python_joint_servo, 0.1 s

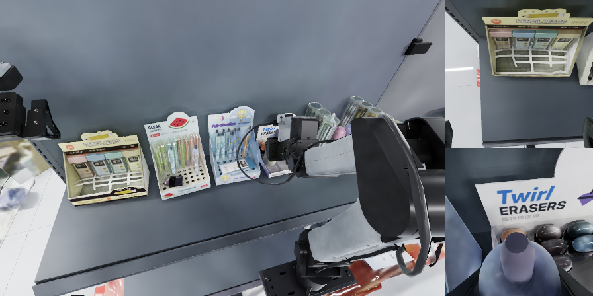R joints -15 79 25 22 -8 -3, 361 -298 96, 85 -7 -52, -10 -100 -3, 44. L joints 12 77 98 -83 6 12, 281 272 317, 49 0 -87, -2 -100 -1, 98. Camera -83 -4 562, 70 -18 -69, -25 -97 0
right.servo_j([-0.256, 1.379, 0.435, 0.388, -0.147, -0.061])
right.gripper.move(0.044)
left.servo_j([0.212, 1.345, 1.719, -1.444, 0.108, 0.209])
left.gripper.move(0.098)

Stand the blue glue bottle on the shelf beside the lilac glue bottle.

right.servo_j([-0.256, 1.347, 0.450, 0.344, -0.147, -0.061])
right.gripper.move(0.036)
